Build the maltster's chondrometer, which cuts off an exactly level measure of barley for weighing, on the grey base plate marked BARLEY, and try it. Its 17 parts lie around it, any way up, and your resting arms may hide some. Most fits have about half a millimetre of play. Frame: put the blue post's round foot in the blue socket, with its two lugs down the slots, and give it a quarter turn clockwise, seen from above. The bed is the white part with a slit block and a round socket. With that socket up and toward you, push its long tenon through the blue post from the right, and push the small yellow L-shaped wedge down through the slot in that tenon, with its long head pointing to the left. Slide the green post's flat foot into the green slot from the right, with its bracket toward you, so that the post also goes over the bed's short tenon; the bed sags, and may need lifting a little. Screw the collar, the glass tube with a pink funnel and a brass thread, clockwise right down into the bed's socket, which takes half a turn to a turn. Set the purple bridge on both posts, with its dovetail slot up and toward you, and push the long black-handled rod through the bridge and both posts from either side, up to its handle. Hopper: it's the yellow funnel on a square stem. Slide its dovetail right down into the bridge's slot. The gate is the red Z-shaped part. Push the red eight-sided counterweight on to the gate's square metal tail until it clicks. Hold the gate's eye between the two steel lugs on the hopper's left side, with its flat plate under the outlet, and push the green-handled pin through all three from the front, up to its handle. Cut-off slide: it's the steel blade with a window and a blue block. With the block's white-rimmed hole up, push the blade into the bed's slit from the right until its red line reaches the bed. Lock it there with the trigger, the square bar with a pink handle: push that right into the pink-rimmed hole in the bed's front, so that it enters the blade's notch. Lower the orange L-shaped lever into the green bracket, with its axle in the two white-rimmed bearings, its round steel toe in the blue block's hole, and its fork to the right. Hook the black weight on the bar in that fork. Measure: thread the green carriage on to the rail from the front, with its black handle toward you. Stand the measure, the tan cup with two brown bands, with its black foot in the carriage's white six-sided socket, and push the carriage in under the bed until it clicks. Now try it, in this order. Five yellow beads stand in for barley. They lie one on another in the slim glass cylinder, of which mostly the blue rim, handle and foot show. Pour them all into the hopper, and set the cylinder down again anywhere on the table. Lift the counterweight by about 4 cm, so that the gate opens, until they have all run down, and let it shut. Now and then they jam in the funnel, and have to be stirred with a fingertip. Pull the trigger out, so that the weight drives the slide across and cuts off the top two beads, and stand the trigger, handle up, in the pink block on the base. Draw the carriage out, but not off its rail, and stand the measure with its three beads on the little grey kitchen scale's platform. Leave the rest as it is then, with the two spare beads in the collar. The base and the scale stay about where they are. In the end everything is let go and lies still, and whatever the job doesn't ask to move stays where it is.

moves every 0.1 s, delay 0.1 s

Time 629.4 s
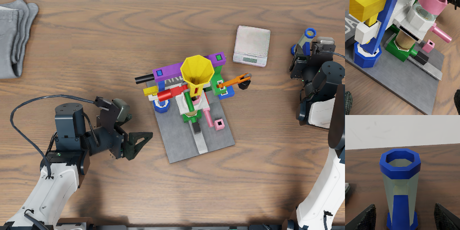C572 R599718373509526596600500491053 L483705309577546545563460433090

R499500500500501500460
R499500500500501500460
R500500500500500500468
R501500499500500500486
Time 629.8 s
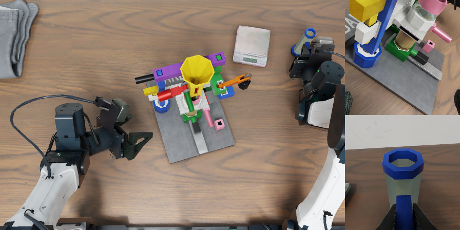C572 R598718374509526596600500491012 L483705309577546545563460433090

R501500499500500500489
R501500499500500500489
R501500499500500500489
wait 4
R496484497501499499490
R492469495501498497490
R483455488502496492490
R472443481506494487490
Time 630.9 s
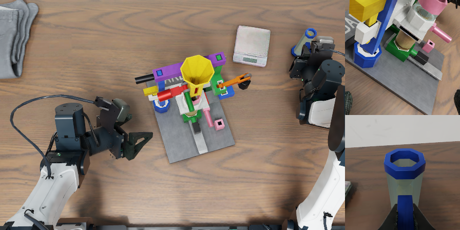C572 R596714371508530595600499492012 L483705309577546545563460433090

R461436477510491481490
R455438472510490477490
R455443468509490475490
R455445467509490474490
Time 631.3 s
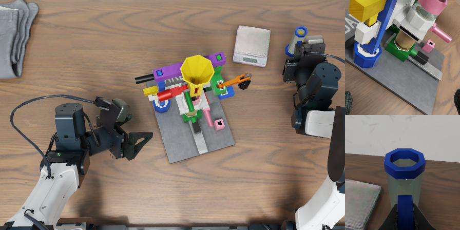C572 R583701364502523597599483502012 L483705309577546545563460433090

R455445467509489474490
R455447466509489474490
R455448466509488474490
R455449467510488475490
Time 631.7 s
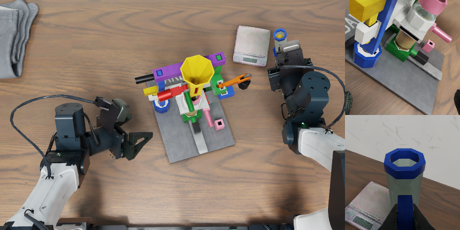C572 R567687353492519598591461515012 L483705309577546545563460433090

R455451468510488475490
R455453468510487476490
R456455469510487477490
R457453471511487478490
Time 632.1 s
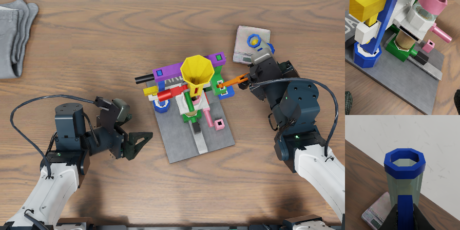C572 R549676342477519595574440530012 L483705309577546545563460433090

R462453475512488481490
R468449481513490485490
R478452487513493490490
R482456488512494492490
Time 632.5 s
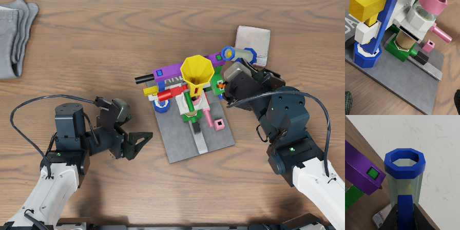C572 R538670335467520592559428536012 L483705309577546545563460433090

R484461489511495493490
R485462489511495494490
R487462491511496496490
R490463492510497497490
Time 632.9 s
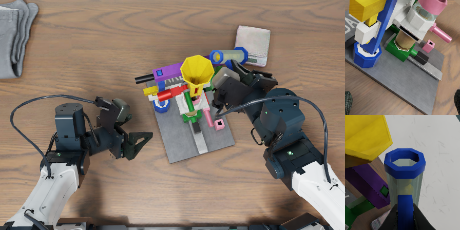C572 R533667333463520591553424538012 L483705309577546545563460433090

R492465493509498498490
R493466493509497498490
R491465492509496499490
R489465491510495500490
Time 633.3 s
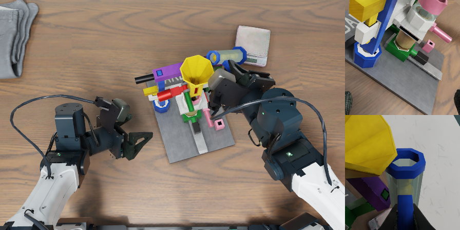C572 R533666332465522591549422538012 L483705309577546545563460433090

R487464490510494500490
R487464490509494501490
R487465490509493502490
R487465491509493503490
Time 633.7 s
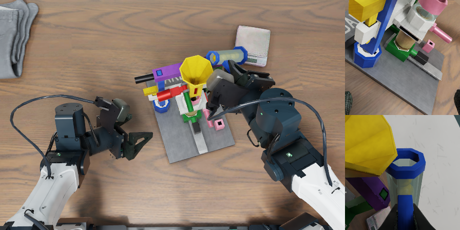C572 R533666332466522591547420537012 L483705309577546545563460433090

R487465491509493503490
R487465491509493503490
R487465491509493503490
R487467491509493504490
